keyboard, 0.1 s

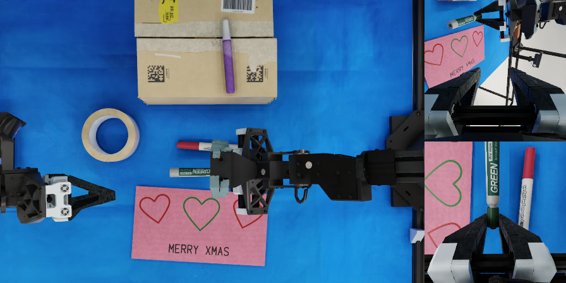R 46 807 -34, -49 87 -6, 0 7 100, 13. L -156 640 -58, 88 47 3, 47 -88 0, 39. Camera 851, 2 100 3, 100 -2 0

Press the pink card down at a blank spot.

R> d1 f3 w2 x13
